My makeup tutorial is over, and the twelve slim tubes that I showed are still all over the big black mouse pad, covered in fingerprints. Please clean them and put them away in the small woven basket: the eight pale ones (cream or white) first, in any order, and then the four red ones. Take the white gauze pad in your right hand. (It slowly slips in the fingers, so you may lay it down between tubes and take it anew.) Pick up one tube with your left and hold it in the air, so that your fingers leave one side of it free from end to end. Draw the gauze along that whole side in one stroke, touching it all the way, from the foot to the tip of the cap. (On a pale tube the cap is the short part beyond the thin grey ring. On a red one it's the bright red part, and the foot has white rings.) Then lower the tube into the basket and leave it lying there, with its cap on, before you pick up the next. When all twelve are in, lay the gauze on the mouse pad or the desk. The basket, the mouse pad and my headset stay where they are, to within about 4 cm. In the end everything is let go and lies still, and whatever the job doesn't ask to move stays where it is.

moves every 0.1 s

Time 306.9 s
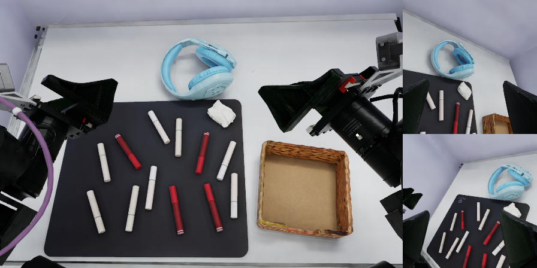C564 R529599322448502585573553544095 L445608332514508599577436494096

R496504509497500495470 L499510501495500502460
R491508518495499490470 L498519502491499504460
R481520537489497477477 L493543499479499508460
R472528553486495467500 L489562497469498512476
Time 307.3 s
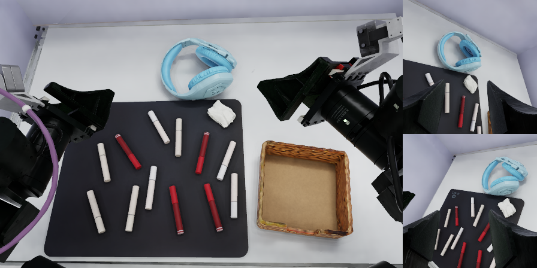C564 R526603329447515584578549540066 L445617332513520597580440502048

R466542557484490459500 L483574486460497514481
R467557554483487455500 L477576477455497515491
R474572542482484453500 L474571462452497515500
R479573534483481454500 L471568451450497514500
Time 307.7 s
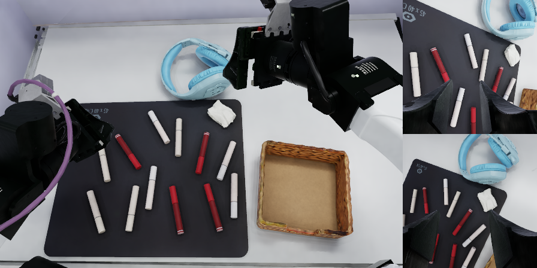C564 R512622349451553569587524543066 L439642327503561579587459528034

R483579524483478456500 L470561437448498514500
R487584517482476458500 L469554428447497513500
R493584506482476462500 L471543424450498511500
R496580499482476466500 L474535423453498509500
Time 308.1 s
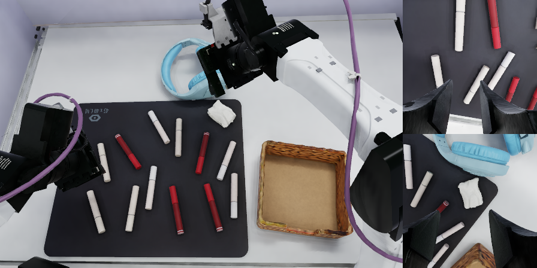C564 R504651358463582545581504559066 L430662308491591540589489544034

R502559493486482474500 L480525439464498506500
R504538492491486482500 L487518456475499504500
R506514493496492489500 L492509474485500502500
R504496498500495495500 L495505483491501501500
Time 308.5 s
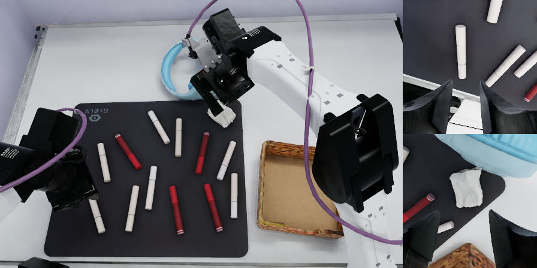C564 R505667355474592529573499569066 L427667296487597519588503546034

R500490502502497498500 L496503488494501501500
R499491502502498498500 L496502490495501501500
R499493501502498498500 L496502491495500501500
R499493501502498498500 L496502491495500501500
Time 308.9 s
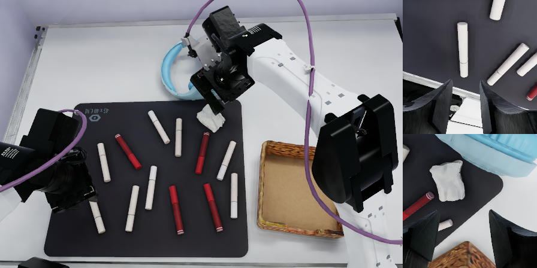C564 R505665356474592530572498570066 L426668295486598517589504546034

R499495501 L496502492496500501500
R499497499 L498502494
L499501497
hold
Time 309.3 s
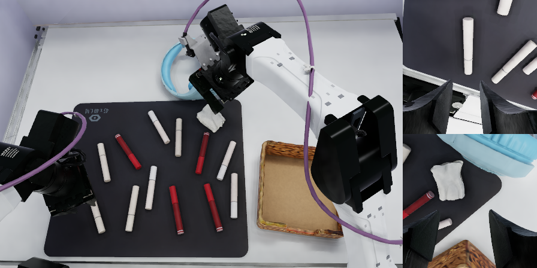C564 R505664356475592530571496571066 L425668293485598514589507546034

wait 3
R490506499501502500500 L499509504
R480513496502504499500 L499518506
R475529495502505499500 L498532508
R473545495502506499500 L499540512
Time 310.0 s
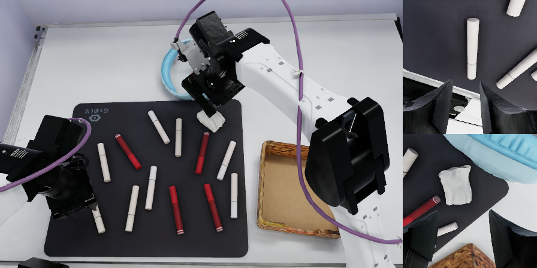C564 R499667354476592532570493571066 L424675291484598510588510546034

R484551498501507500500 L501537514505500499500
R495552501500507500500 L502532516507500498500
R500539504501506501500 L503520517508501498500
R500525506502505502500 L503513516507501498500
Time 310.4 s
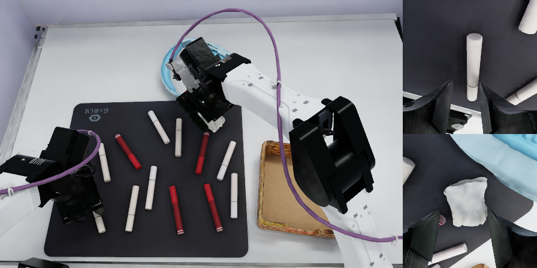C564 R497680352479593531572493569066 L424685292485598510589509546034

R500514506502504502500 L502507513506500499500
R501509505502504502500 L501504510505500500500
R502509502500503501500 L501501508504500500500
R504510501500503500500 L501500508504500500500
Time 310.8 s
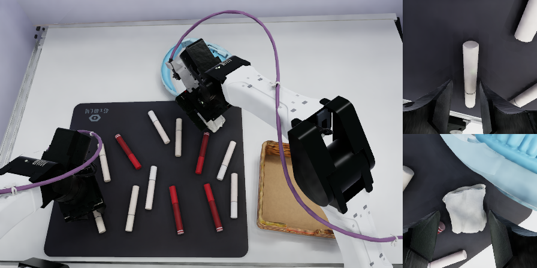C564 R496681353478591534572492569066 L424686293486598512589508546034

R505509500499503500500 L501499507503500500500
R505509500499503500500 L501499507503500500500
R504508499 L500500505
R502506499 L500500504
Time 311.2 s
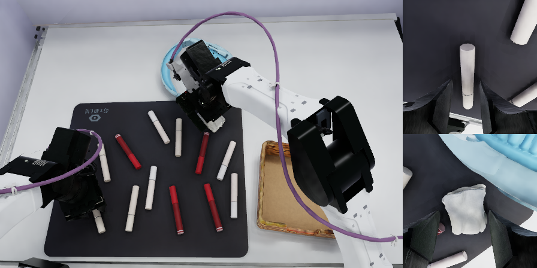C564 R496682353478591534573492568066 L425686294486598513589506546034

R502506499 L500500503
R502506499
R502506499
R502506499
R502506499
R502504499499501500495
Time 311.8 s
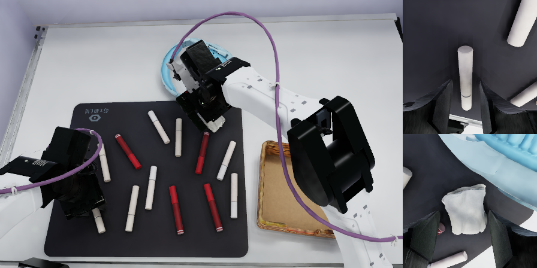C564 R496682353478591534573492568066 L425686295486598514589506546034

R502503499499501500495
R502503499499501500493
R503502500500501499493
R503502500500501499493
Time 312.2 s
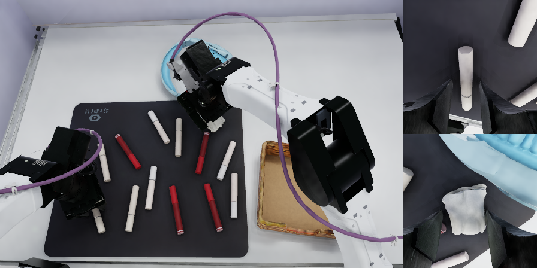C564 R496682353478591534574493567057 L425686295486598514589506546034

R503502500500500499493
R503502500500500499493
R503502500500500499493
R504502500500500499493
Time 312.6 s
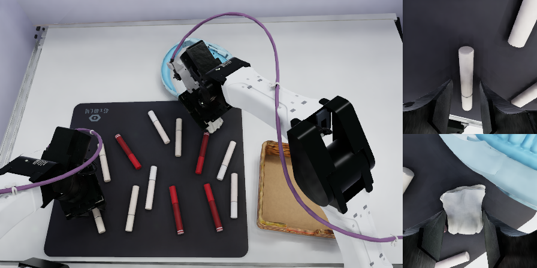C564 R495682353477591533574494567049 L425686295486598514589506546034

R504502500500500499493
R504502501500500499493
R505502501501500498493
R505502502501500498493
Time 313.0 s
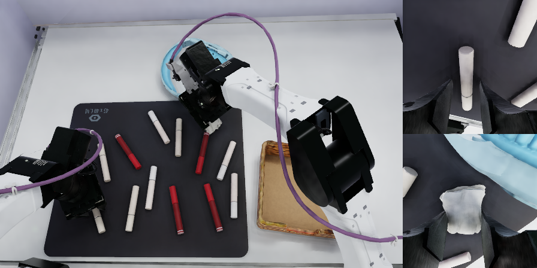C564 R495682352476591533574495567042 L425686295486598514589506546034

R506502502501501498493
R507502503501501498493
R507502503501501498493
R507502503501501498493
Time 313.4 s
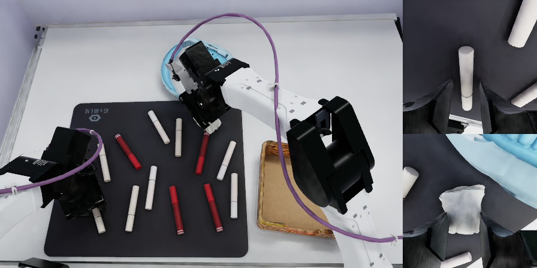C564 R494682352476591533574495567038 L425686295486598514589506546034

R507502503501501498495
R507502503501501498462 L500500499500500500466
R507502503 L500499499500500500466
R507502503 L500500499500500500478
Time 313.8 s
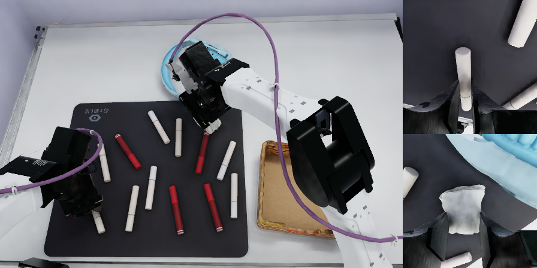C564 R494682352476591533574495567038 L425686295486598514589506546014

R507502503 L499500499500500500487
R507502503 L500500499500500500487
R507502503 L500499499500500500487
R507502503
R507502503
R507502503 L500491501501499500490
R507502503 L501482503
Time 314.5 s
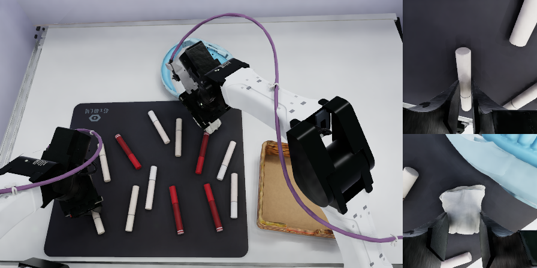C564 R494682352476591533574495567038 L424686294486598513589507546014

R507502503 L513471521511496494490
R507502503 L526461541522493489490
R506491503 L543458561534489480490
R506480504 L556458571541487473490
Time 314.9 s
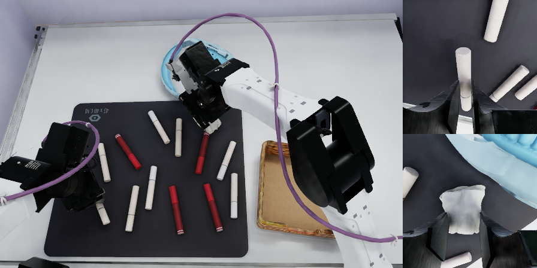C564 R495682352476591533574495567038 L430679301491596528586494550014

R502451506502507503490 L566455574544486464490
R499423508503512508490 L571451572544487458490
R487405512506525525490 L573442560542490452490
R480396512508536539490 L574429553542493448490
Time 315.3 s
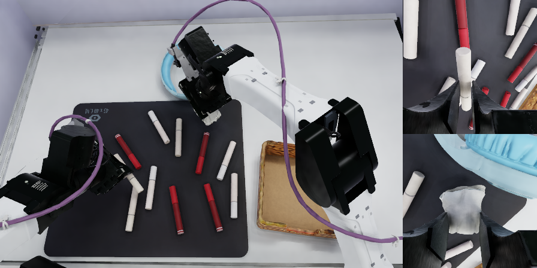C564 R495670355476589538582498557038 L448671316514579559572451549014

R479401507507543553490 L572413539541497444490
R476410506507545562490 L569401527540500441490
R478424500504542569490 L559398512536504442490
R479429497503538574490 L549398500532507445490
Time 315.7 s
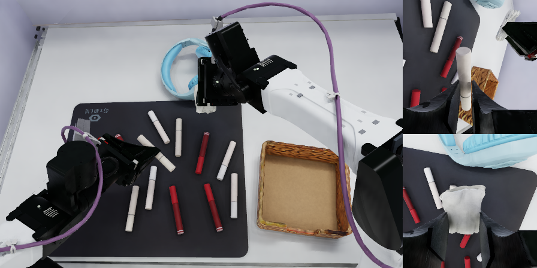C564 R496655352461573556592536517038 L467656322542546578539413531014

R480428479502529578490 L535409494527508454490
R481419465502522581490 L525418490523508461490
R483414451503512577490 L516435492518507472490
R486410443504505573490 L510451494514505481490
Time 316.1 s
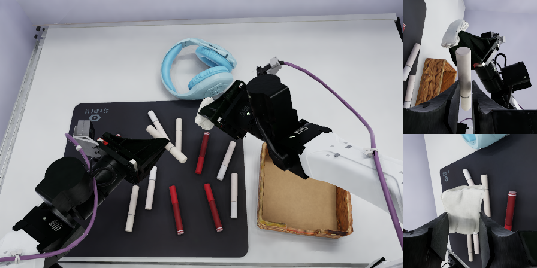C564 R499651339445547569557582490038 L474642321555520581512402517014

R485416445505497561490 L506462496511504487490
R487426448505493551490 L505470496509504491490
R486437465506492536490 L505474496508504493490
R485448475506492524490 L505476496508504494490
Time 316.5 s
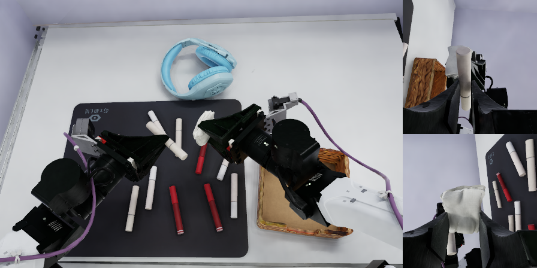C564 R497642326432522570520597489038 L475638321557515581507401514014

R485457483506492516490 L504478496507503494490
R487464486506492511490 L503482497506502496490
R490471489506493508490 L502488499504501497490
R492474490506494507490 L501494500
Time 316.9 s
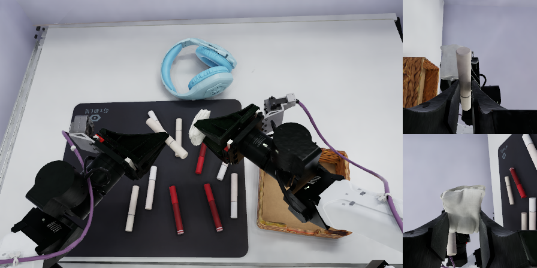C564 R495638324429517569514599490038 L476633320559508580503400508014

R492475490506494506490 L500498501
R492476490505494506490
R493478491505495505490 L500503501
R494479492504495505490 L500503501
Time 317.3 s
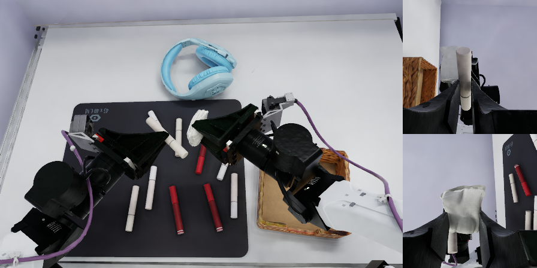C564 R494636323427514567512599493038 L476632320559507580502400507014

R496482495504497504490 L500503501
R497488498502498502490 L500503501
R498493501 L500502501
R499496502 L500502501
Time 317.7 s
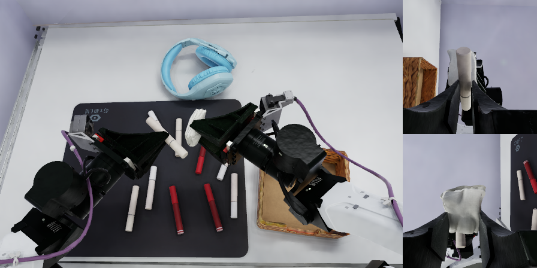C564 R493632321425510565509599495038 L476632320559507580502400507014

R499497503 L500502501
R500499502 L500502501
R500501502 L500502501
R501503501 L500502501
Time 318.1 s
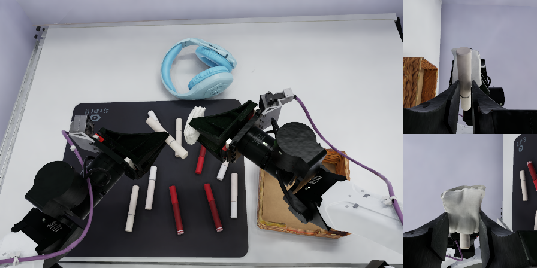C564 R493631322425509565509600496038 L476633320559507580502400508014

R501504501
R501503501
R501502501
hold
